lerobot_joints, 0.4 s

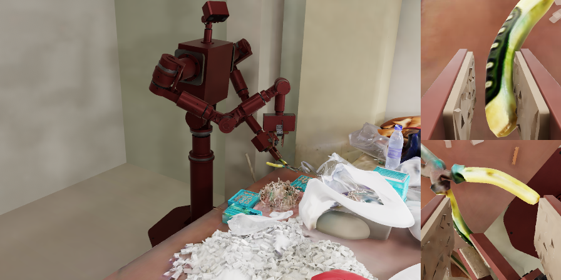R joints 159 -106 -105 -61 7 124 89, 463 -110 182, 1 -1 -100, -90 -43 0, 33. L joints 49 105 -1 -73 12 80 -81, 443 -27 79, 72 -15 -68, -20 -98 1, 15. Base. Head -34 57. Camera 1002 -1877 863, -42 84 -34, 89 45 0
{"right_j1.pos": 158.6, "right_j2.pos": -106.0, "right_j3.pos": -104.8, "right_j4.pos": -60.9, "right_j5.pos": 6.8, "right_j6.pos": 124.2, "right_j7.pos": 89.1, "right_grip.pos": 45, "left_j1.pos": 49.3, "left_j2.pos": 105.3, "left_j3.pos": -1.4, "left_j4.pos": -73.5, "left_j5.pos": 11.9, "left_j6.pos": 79.7, "left_j7.pos": -81.2, "left_grip.pos": 20, "forward.pos": 0.0, "left.pos": 0.0, "turn_left.pos": 0.0, "pan.pos": -34.1, "tilt.pos": 57.3}

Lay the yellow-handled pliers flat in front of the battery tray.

{"right_j1.pos": 158.6, "right_j2.pos": -106.0, "right_j3.pos": -104.8, "right_j4.pos": -60.9, "right_j5.pos": 6.8, "right_j6.pos": 124.2, "right_j7.pos": 89.1, "right_grip.pos": 43, "left_j1.pos": 49.5, "left_j2.pos": 106.4, "left_j3.pos": 2.5, "left_j4.pos": -63.8, "left_j5.pos": 13.8, "left_j6.pos": 82.8, "left_j7.pos": -95.8, "left_grip.pos": 0, "forward.pos": 0.0, "left.pos": 0.0, "turn_left.pos": 0.0, "pan.pos": -34.0, "tilt.pos": 57.3}
